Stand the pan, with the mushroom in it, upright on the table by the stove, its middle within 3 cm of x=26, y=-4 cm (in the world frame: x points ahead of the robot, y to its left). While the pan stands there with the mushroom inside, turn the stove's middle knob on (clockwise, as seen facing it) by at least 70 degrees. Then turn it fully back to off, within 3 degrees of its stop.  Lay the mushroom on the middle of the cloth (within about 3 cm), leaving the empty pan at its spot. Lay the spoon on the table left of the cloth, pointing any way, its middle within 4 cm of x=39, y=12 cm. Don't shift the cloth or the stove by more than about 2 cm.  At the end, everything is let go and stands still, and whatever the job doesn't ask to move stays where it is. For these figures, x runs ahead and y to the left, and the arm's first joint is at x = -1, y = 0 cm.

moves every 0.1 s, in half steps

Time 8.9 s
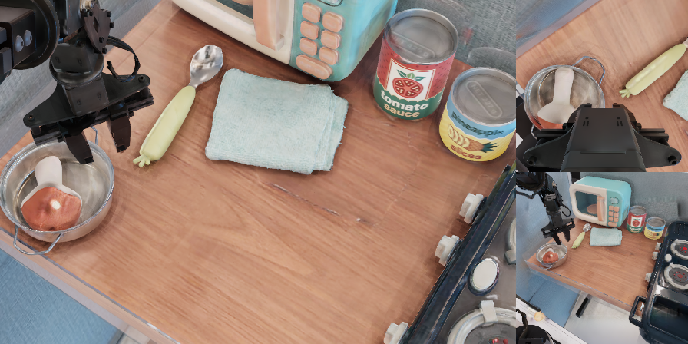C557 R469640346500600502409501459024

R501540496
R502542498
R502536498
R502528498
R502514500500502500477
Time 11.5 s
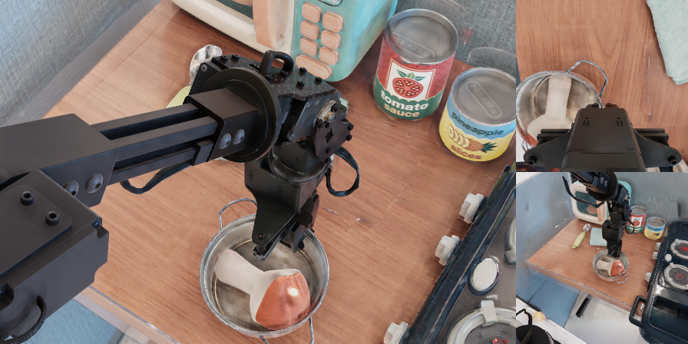C557 R508641326499600498446498416010

R521546491502504500492
R501540496
R500526498
R500512498500502502515
R500510500500502502515
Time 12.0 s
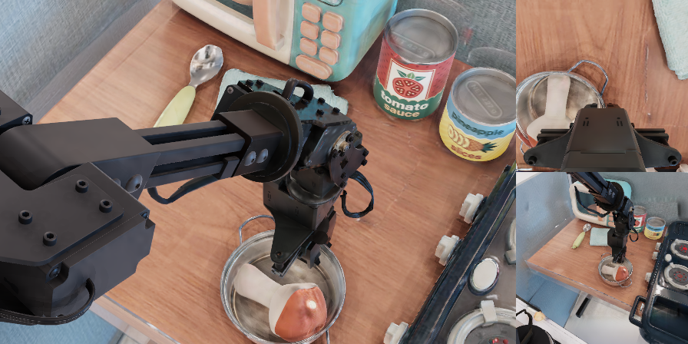C557 R512648326501600500445501416017

R498508496498502502511
R502500500
hold
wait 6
R502474504502502498500
R507448507
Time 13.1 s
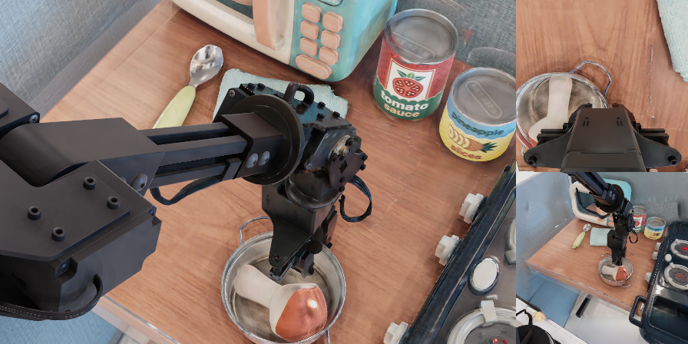C557 R511648325499600499445498417023

R513426504493498495500
R519404510487496492500
R553434519454494486509
R582470528423490480509
R587500535415484485510
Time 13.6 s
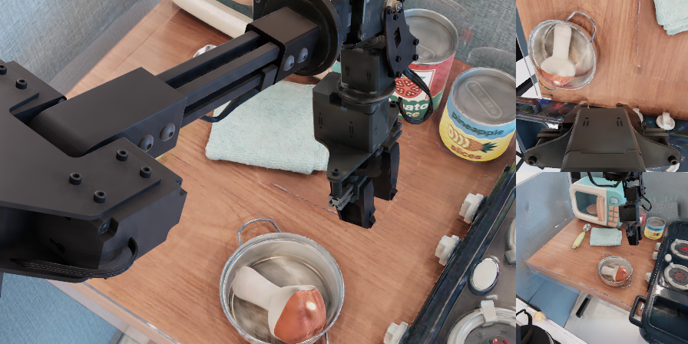C557 R524631327510591460446471421033

R579512534418478488507
R565532520445482493500
R547556502467490496500
R530550486482496498500
R516538486492498499500
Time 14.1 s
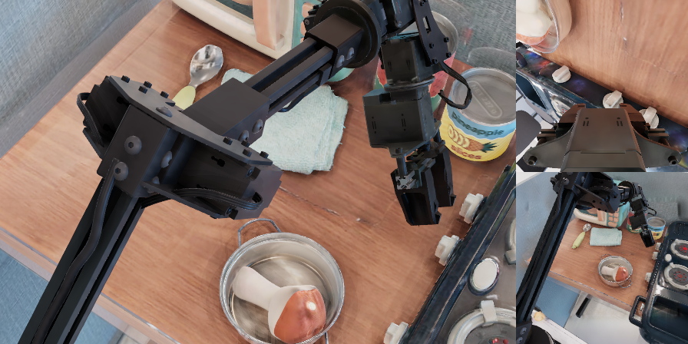C557 R536640330519571432453446430038

R514526484
R513522488
R505516489
R503504496
hold
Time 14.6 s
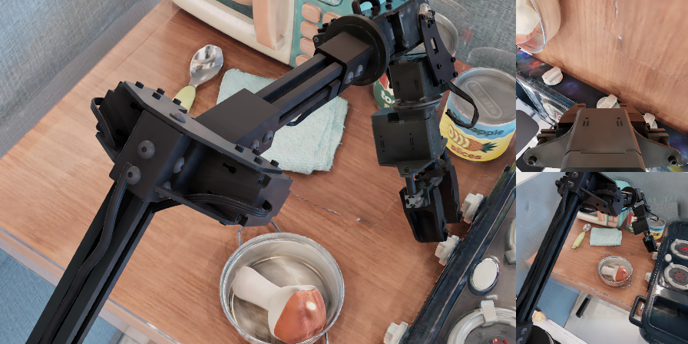C557 R538643328520571432453446430038

hold
hold
hold
hold
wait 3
R503508494
